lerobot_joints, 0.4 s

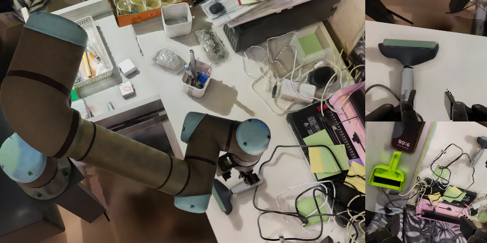R joints 44 -126 110 -95 -70 -41, 378 -368 433, 47 1 -88, 0 100 1, 88. L joints 36 -72 110 -128 -90 -41, 425 -54 84, 0 0 -100, 22 98 0, 45. Camera 115 -175 1371, 21 24 -95, 76 -65 0
{"right_j1.pos": 44.3, "right_j2.pos": -126.0, "right_j3.pos": 109.9, "right_j4.pos": -94.8, "right_j5.pos": -70.0, "right_j6.pos": -41.0, "right_grip.pos": 100, "left_j1.pos": 36.1, "left_j2.pos": -72.5, "left_j3.pos": 109.7, "left_j4.pos": -128.2, "left_j5.pos": -90.4, "left_j6.pos": -40.7, "left_grip.pos": 51}

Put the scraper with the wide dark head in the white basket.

{"right_j1.pos": 44.3, "right_j2.pos": -126.0, "right_j3.pos": 109.9, "right_j4.pos": -94.8, "right_j5.pos": -70.0, "right_j6.pos": -41.0, "right_grip.pos": 100, "left_j1.pos": 31.9, "left_j2.pos": -70.7, "left_j3.pos": 109.8, "left_j4.pos": -129.9, "left_j5.pos": -90.1, "left_j6.pos": -43.8, "left_grip.pos": 51}
